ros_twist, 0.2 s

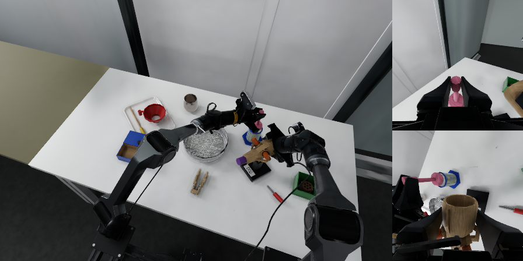R 419 -165 169, 35 36 -87, -59 -64 -50, 64. L 552 -100 190, 62 -75 -25, -78 -62 -5, 21. Camera -109 -50 928, 55 19 -82, 33 -95 -1

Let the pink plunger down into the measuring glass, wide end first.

right_twist: {linear: {x: 0.000, y: 0.000, z: 0.000}, angular: {x: 0.00, y: 0.00, z: 0.00}}
right_gripper: {position: 0.052}
left_twist: {linear: {x: 0.002, y: -0.001, z: -0.021}, angular: {x: -0.01, y: 0.00, z: 0.01}}
left_gripper: {position: 0.008}
